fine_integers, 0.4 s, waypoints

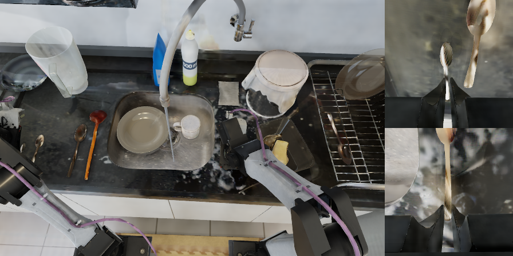R 280 -108 43, 44 4 -90, -1 -100 -5, 9. L 275 601 38, 20 4 -98, 2 -100 -4, 5. Camera -32 0 849, 48 1 -88, 4 -100 1
28025,-10828,4285,-30136,274,-7024,927,27453,60074,3778,-30859,-197,-3144,514

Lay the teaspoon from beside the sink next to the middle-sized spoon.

27120,-11402,2209,-30742,63,-6380,0,27727,60193,1943,-31292,8,-3164,0
